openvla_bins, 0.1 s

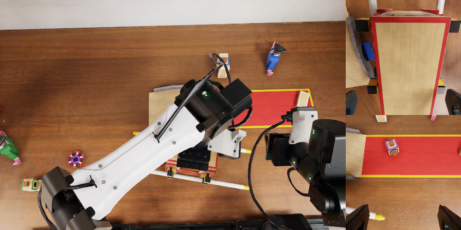R 269 51 613, -3 -34 94, 100 -3 2, 65. L 49 78 602, -2 37 93, -15 92 -37, 84. Camera 793, 0 -36 -93

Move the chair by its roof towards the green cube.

128 128 128 128 128 128 179 128 129 131 128 128 128 232
